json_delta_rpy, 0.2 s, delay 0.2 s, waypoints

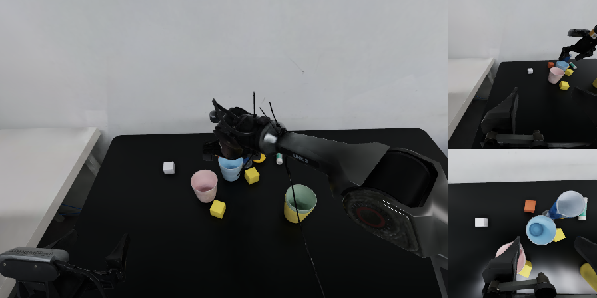R 429 29 134, 42 3 -91, 1 -100 -3, 97. L 175 282 205, 93 -10 -35, -10 -99 2, 100. Camera 20 33 629, 66 2 -75, -1 -100 -4

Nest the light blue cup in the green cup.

{"right": {"position": {"x": 0.4, "y": 3.6, "z": 2.1}, "rotation": {"roll": -0.5, "pitch": 0.1, "yaw": -1.0}}, "left": {"position": {"x": 0.0, "y": 0.0, "z": 0.1}}}
